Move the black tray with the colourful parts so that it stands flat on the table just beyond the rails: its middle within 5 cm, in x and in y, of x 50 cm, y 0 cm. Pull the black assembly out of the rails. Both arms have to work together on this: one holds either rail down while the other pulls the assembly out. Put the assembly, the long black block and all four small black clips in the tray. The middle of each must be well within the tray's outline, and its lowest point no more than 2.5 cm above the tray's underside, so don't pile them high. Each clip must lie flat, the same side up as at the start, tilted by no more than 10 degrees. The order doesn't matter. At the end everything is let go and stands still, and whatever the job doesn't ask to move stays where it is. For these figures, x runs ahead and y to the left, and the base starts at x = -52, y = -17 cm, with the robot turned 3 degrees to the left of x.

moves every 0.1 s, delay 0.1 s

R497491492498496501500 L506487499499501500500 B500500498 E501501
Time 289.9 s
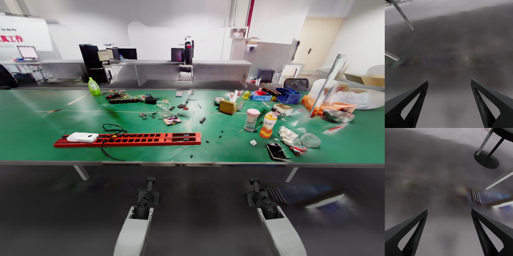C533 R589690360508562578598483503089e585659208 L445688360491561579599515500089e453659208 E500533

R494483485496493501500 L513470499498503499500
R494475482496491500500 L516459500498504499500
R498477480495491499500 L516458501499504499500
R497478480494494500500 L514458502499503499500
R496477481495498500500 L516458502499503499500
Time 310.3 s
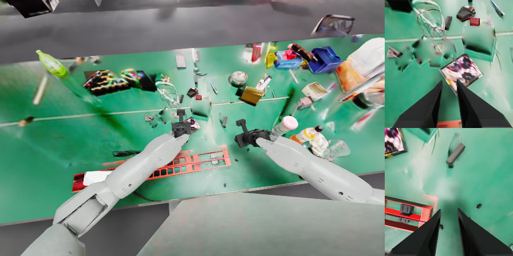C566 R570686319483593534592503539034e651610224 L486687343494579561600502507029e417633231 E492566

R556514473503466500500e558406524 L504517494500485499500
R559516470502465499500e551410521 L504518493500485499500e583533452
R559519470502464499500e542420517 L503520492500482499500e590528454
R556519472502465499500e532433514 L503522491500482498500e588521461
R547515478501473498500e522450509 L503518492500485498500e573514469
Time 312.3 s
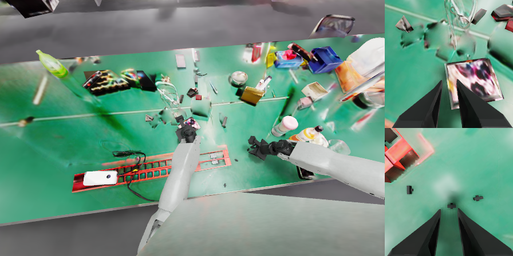C566 R591704307464591522554501584034e667587231 L485700343471576558590500544029e475647206 E492566

R499498501
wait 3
L500503498
L500507497
L499509496
L499505497
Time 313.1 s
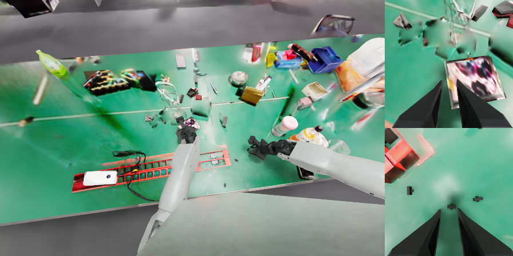C566 R591704307464591522554501584034e666587232 L485703341472577557590500544029e475647206 E492566

L499503499
L499504500
L500506501
L499505501
L499501501
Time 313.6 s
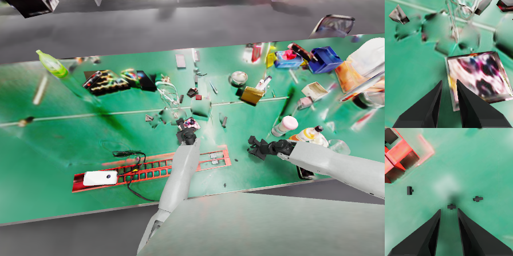C566 R591704307464591522554501584034e666587232 L485706341471577557590501544029e475647206 E492566

hold
hold
hold
R500499500500500500509 L499500501500500500470
R500499500500500500509 L500501500500500500470
R500498500500500500506 L497500498499499501483
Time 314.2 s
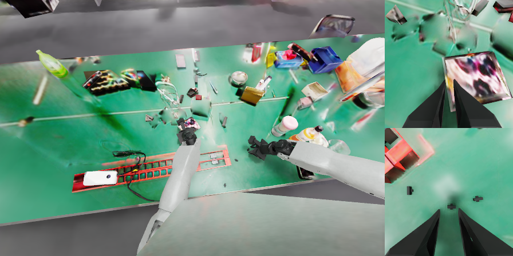C566 R591704307464591522554501584041e666587232 L486706341472576559590499544008e474647206 E492566

R499498500 L498500499499500500492
L498499499499500500492
L499499499499500500492
L499494499
L499490499
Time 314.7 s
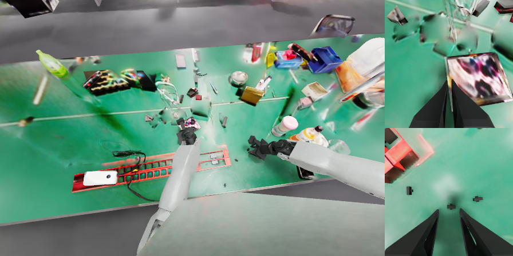C566 R591704307464591522554501584042e666587232 L486705341472577558590500544008e473647206 E492566

L508491500500506500492
L517494500501513500493
L522497501501517500493
L523498501500518500493e487499497
L523497501500517500493e488499499
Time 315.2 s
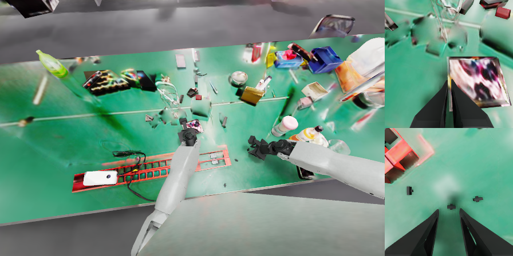C566 R591704307464591522554501584042e666587232 L491704341483577562597501526007e468647205 E492566

L524497500500517500493
L531497500501517499493
L525497502501515500494
L515496502501508500494
R500501502 L517496502500503499494
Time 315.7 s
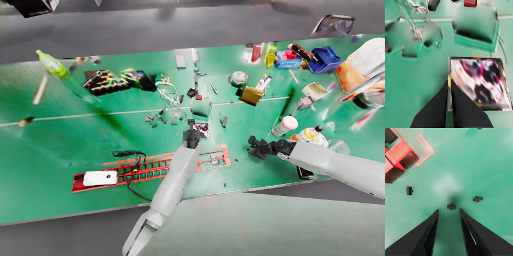C566 R591704307464591522554501584042e666588232 L501705341497577564600501503007e462647206 E492566

R500503503 L518495502
R500503504501501500500 L522495502
R500502503 L524495501
R500501502 L520494502
R500501502 L516494503e501498505
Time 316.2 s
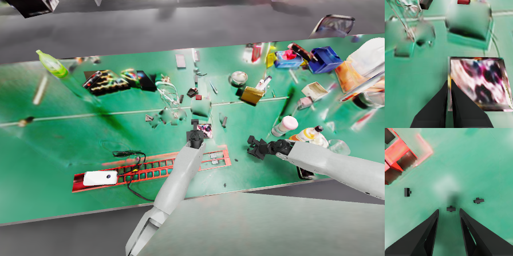C566 R590706308464591522554501584042e665589232 L506705340497578563600502503007e464647208 E492566

R500503502 L513496503e498498505
R500505502 L511498504
R501506501 L507499504
R501505501 L507500503
R500502501 L506499502
